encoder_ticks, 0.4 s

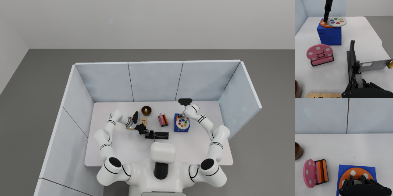R joints 55 89 -117 -68 -129 -74 216, 498 -204 138, 37 3 -93, 4 -100 -1, 25. L joints -49 -97 111 34 81 74 -82, 386 86 88, -2 -66 -75, -100 3 0, 16. Camera -181 45 1381, 57 3 -82, 2 -100 -2
2676,3062,721,1278,583,1202,4508,25,1491,945,3309,2436,2967,2890,1114,16

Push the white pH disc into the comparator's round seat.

2584,2997,704,1089,557,1237,4448,26,1491,945,3309,2436,2967,2890,1114,0
